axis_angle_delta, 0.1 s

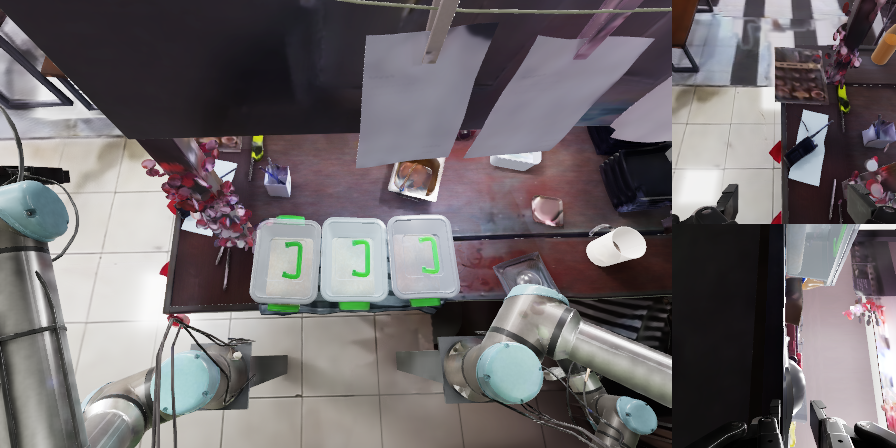R 142 -614 11, 95 31 -1, 1 0 100, 29. L 366 557 523, 46 -1 -89, 0 -100 1, 88. Camera 47 20 1094, 35 0 -94, -2 -100 0

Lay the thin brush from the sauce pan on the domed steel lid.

right position: -1.6 -0.6 1.7; rotation: 0.36 0.93 -0.02 4.4; gripper: 2.8
left gripper: 8.8
